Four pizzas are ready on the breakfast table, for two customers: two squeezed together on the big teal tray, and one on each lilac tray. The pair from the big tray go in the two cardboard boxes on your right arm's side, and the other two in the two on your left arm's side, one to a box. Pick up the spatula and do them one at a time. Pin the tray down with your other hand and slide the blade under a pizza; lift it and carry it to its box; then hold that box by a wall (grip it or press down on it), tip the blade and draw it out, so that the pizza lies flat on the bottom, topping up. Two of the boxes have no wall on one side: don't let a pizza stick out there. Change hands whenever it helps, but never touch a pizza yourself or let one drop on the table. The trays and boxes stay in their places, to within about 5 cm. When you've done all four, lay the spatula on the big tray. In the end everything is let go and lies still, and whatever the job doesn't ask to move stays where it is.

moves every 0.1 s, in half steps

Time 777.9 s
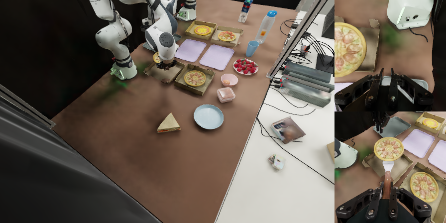C556 R485681457495589546599497515023e413549484 L456695541485598484416496554026e521585647

R505508445498500503490 L544516465499512492500
R505508452 L538516471497510493500
R505508459497496505490 L532514476497508493500
R504506463497494505490 L526510477498506496500
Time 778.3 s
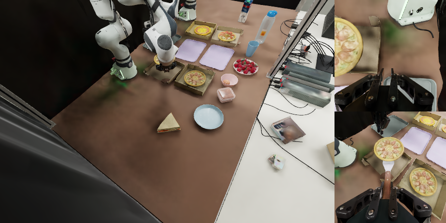C556 R485682452497589546599497511023e414549483 L459699539486598484418498558026e522588645

R504506466497494505490 L522508476498504496500
R505506469497494505490 L522502476
R504508471497494505490 L520502475
R504508471497494505490 L519504477495504497500
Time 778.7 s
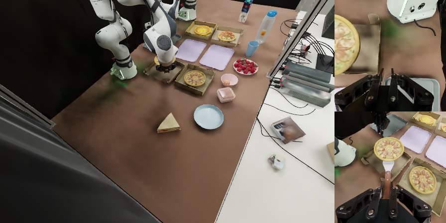C556 R485682451498589545599497511023e414549482 L460701539487598485419498559026e522589644

R503508472495494507490 L516504477495504497500
R503508475497494505490 L518502478
R502508477497494505490 L517498480
R503506478498494506490 L518492478
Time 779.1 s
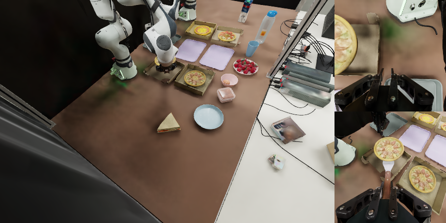C556 R485682450498590544599497510023e414549482 L460703539487598484420498560026e522590644

R502506480498494506490 L518490478
R504506483498494506490 L518488478
R505504489 L518488478
R503502495 L516490482
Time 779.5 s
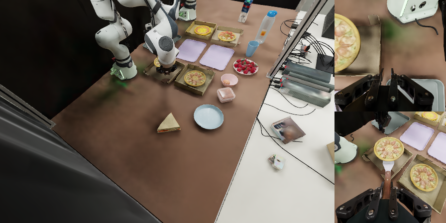C556 R486683447496590543599499512023e416550480 L461702537487598483421500561026e523590643

L511496491
R498496506 L504500498
R497494508 L499502504
R498494506 L498502506
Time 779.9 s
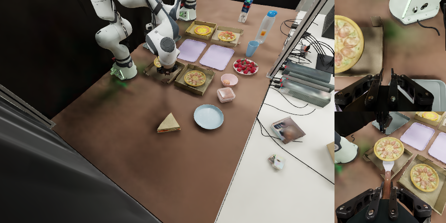C556 R486684447494590544599500513023e417550479 L462702536487598483421500561026e524590643

R498494503 L498500506
R498494503
R497496500
R497496500
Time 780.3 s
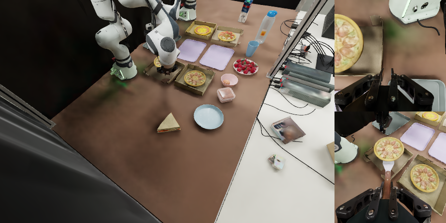C556 R486684447494590544599500513023e417550479 L462702536487598483420500560026e524590643

R497496500
R498496503 L506500499
R498498503 L511500495
R497500505497500498490 L523506489
R495506507494500498490 L536510481500502500500
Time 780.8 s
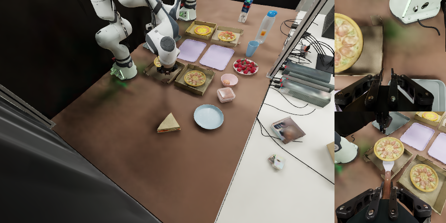C556 R486683447495590543599500513023e417550479 L463702536487598483420500560026e524590643

R495510511491500499490 L540520475
R495516511490502497490 L540532472
R496518512488502496490 L525544476
R496520512487502498490 L510554480500506500500
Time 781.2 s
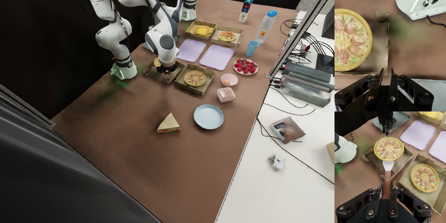C556 R486684449495591541599500513023e415550481 L468706533488598484419500559026e526592641

R497522515485500497490 L498552482497506500500
R497526515482500497490 L493546483497506500500
R496528517482500497490 L493530483496506502500
R494530518482500497490 L492518484496506502500
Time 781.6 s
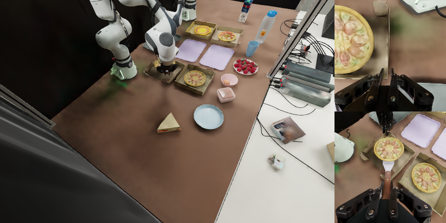C556 R485687451496594535599500513023e414549483 L469712533489598486419500559026e525597639

R495526514485500497490 L493506485494506501500
R495522511488500496490 L494502488494506501500
R495518507490500497490 L494500491496506502490
R498514503490500497490 L494500491496506502490
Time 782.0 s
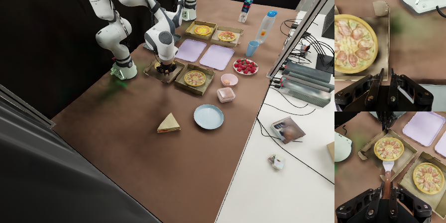C556 R485690453496595531599500513023e413549485 L468713532489598485420500560025e525598638

R499500502485500497490 L496502492496506502478
R502488501481500496490 L496502492496506502486
R501470491475500494490 L495502494496504502485
R503458482470500494490 L496502495
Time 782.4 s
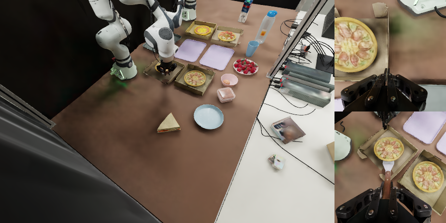C556 R485688452496597524599501513023e411549488 L468713531488598484421500561004e525598638

R502458462473500493490 L498502496
R504462446476500493490 L498502499
R505464437476502493490
R506466433475502494490
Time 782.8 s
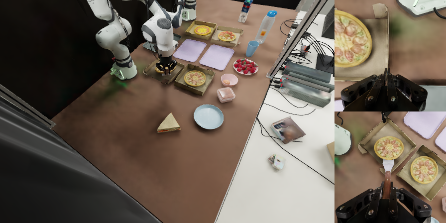C556 R486681446499599512599500513023e405549493 L468713531488598483421501562004e525598638

R506456440467502494490
R508442451461500492490
R511430461461500492490
R507424466464500492490
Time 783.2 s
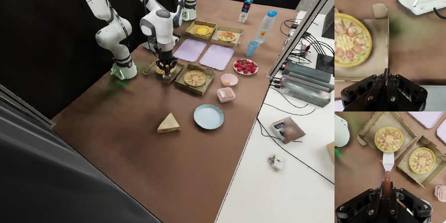C556 R488673439501600496599500513023e400549498 L468713531488598483421501562004e525598638

R502422462473500493490
R499426457483500496490
R496446465491500499490
R500450468497498500490
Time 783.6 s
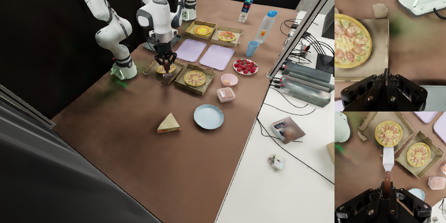C556 R487662435503599488599498512023e394551505 L468713531488598483421500562004e525598638

R505456472502496501490
R508458471504496501490
R508462471504496501490
R507474476504494501490
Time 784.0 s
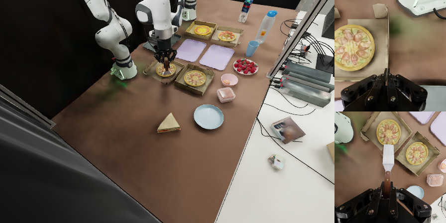C556 R487656432503599489599499511023e393551505 L468713531487598483421500562004e525598638

R507480480503494500490 L500502503
R507484483503494500490
R507484483503494500490
R507484483504494501490
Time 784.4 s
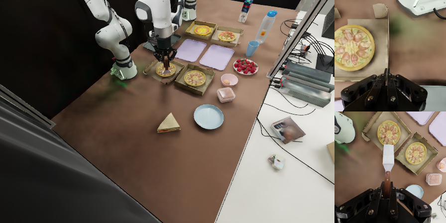C556 R487653431502599490599499511023e393551505 L468713531487598483421500561004e525598638

R510482483504494501490
R510486483503494500490
R512492484503494500490
R509498487
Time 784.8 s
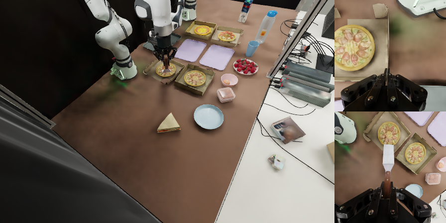C556 R487651430502600491599499511023e393551505 L468713531487598483421500561004e525598638

R508502489
R510504490
R511504488
R511504488
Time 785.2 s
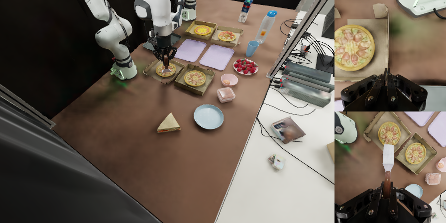C556 R487650430502600491599499512023e393551504 L468713531487598483421500561004e525598638

R510504490
R512506494
R512506497
R512506501
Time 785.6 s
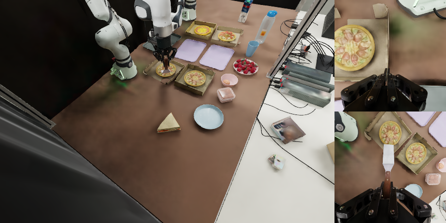C556 R487650428502600491599499514023e394550504 L468713531487598483421500561004e525598638

R510504503
R508502503
R503500502
hold
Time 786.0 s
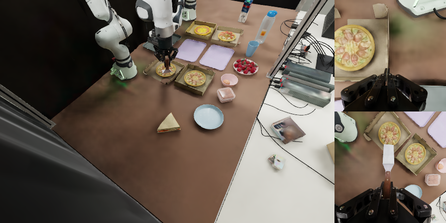C556 R488651429502600492599499514023e395550503 L468713531487598483421500561004e525598638

hold
hold
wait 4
L500502503500500500514
hold
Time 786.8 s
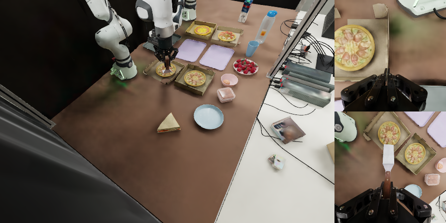C556 R489651429502600492599499513023e395550503 L468713531487598484421500561010e525598638

hold
L502498501500500500491
L501490498500500500489
L502486497500500500490
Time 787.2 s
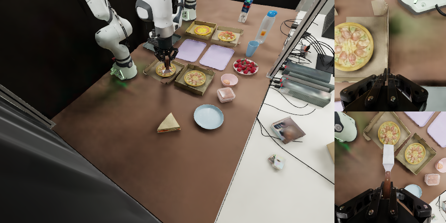C556 R489651429502600492599499513023e395550503 L468715531487598484421500562007e525599638

L502486497
L501486498
L503488500
L503490502
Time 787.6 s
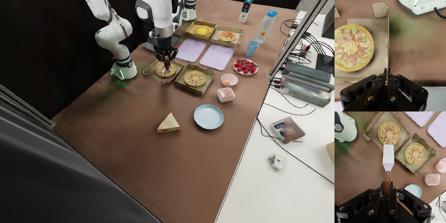C556 R488651429502600492599499513023e395550503 L467714531487598483421500561007e525599638

L503494502
L504498505
L504502505
L504502505503500500512
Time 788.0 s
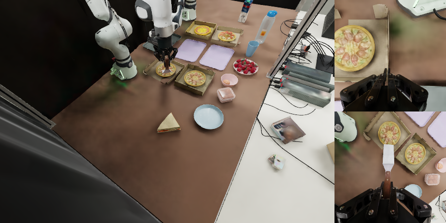C556 R488651429502600492599499513023e395550504 L467713530487598483421500561007e525599638

L504502505501500498512
R502500501 L503488502500500500515
R503502502 L502476501
R511504515 L503452502
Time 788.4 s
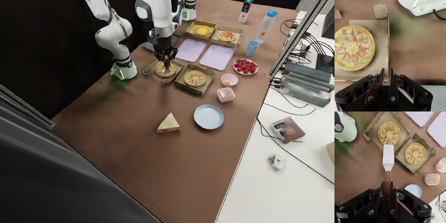C556 R488651429502600492599499513023e395550504 L468712531487598483421500561023e525598638

R520506527503500500490 L504434505
R534510549504500501490 L512422514
R544514563506500502490 L521418522
R551518576508500503490 L539428538
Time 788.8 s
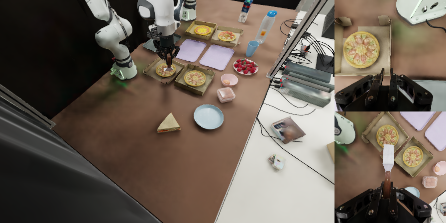C556 R492652435503600493599498515023e395550504 L469700530488598482421501561023e527591641

R556522584509502504490 L553442550
R556524587512502504490 L566458562
R556528587514502505490 L574468568
R556528587514502505490 L578476570500502503507
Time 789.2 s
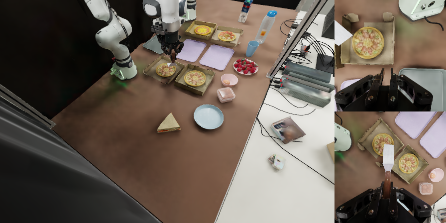C556 R499654448504600497599497515023e396550504 L480693536489598485421501561024e532581646

R556528587514502508490 L576480569498502503507
R555526588513500506490 L576482569498500503512
R557524589513500506490 L574484568496500502506
R551524593514500505490 L573484567496500502511
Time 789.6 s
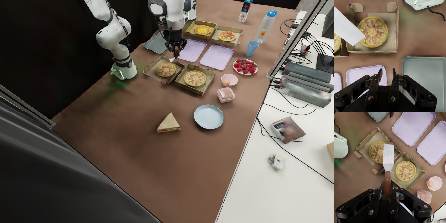C556 R504657461502600502599497516023e398550503 L492691545489598485421500561036e538572653

R549524594514502505490 L571482566495502504506
R545524596514502505490 L572482564495502504511
R541524598514502505490 L574480562495502504506
R537526600514502505490 L574480562494502501512
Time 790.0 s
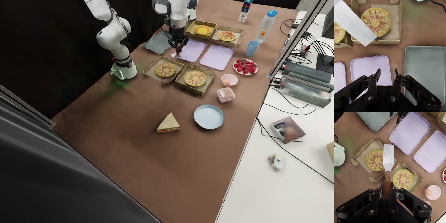C556 R508660475502600507599497516023e399550502 L505690554488598486421499561048e543565660

R534526600514502505490 L572480561494502501507
R528526601513500506490 L570478560494500501512
R524526603513500506490 L571478558493500503505
R519528604513500506490 L573478557493500503511
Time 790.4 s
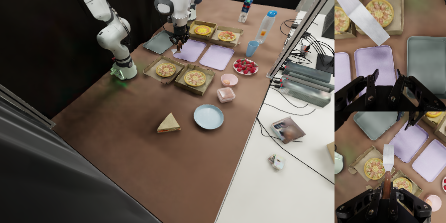C556 R509663489500599512598498517023e401549502 L517688562488598486421498561060e547560668

R516528605514502505490 L574478555493502500506
R509528605514502505490 L574478555493502500512
R503530603514502505490 L572478554493502500506
R494532601513502506490 L572476554493500500512
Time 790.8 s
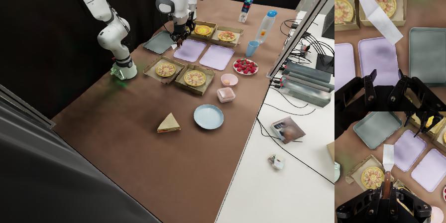C556 R509665504499598518598497518023e401549501 L529686571487598487421498561072e550556677

R488532602513502506490 L575476553493500500506
R483532603513500506490 L574476551493500500512
R480532604513500506490 L576478552491500499505
R475532600511500505490 L566478545492500497509
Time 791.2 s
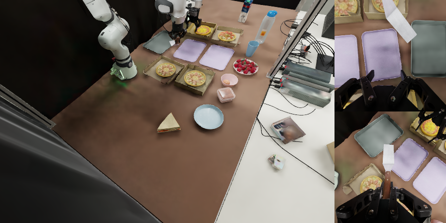C556 R506669517498597523598498519023e401550502 L540684579486598486421497561084e551553685

R472532601511502505490 L559480537492500497500
R466532599511502505490 L540482523492502497505
R463532597513502506490 L525486513494502498500
R457530595511502505490 L513488502
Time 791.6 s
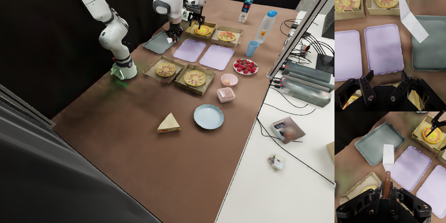C556 R501673531497596528598497519023e399550503 L546683584486598485421498561087e550551690

R454530592511500505490 L507490497
R449528592511500505490 L505490493
R446528589510500507490 L505490493
R443528587511500505490 L505490493
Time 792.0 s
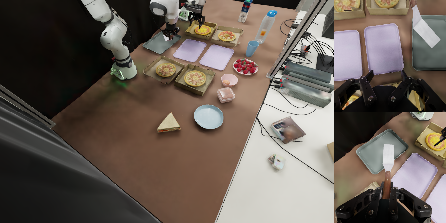C556 R493677543495594534598498519023e398550503 L546683584486598485421498561087e550551690

R440528585511500505490 L505490493
R441536579511500505490 L505492493
R443544573509498504490 L503494495
R454560558509498504490 L502496497
